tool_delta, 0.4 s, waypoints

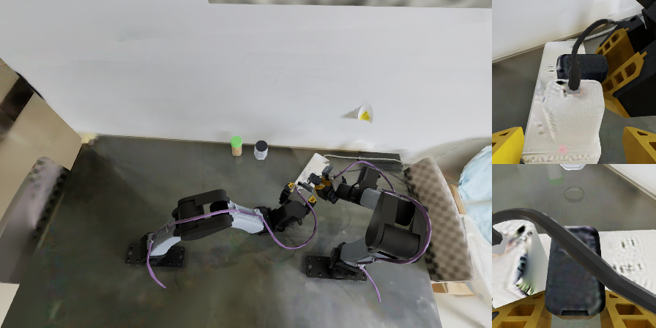R 282 875 388, -67 53 52, 62 0 79, 28. L 214 856 346, 59 33 74, 78 0 -62, 66. Camera 930, 0 88 48, 100 0 0

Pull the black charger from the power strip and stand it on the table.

R500500500500500500484 L499500521499501501499
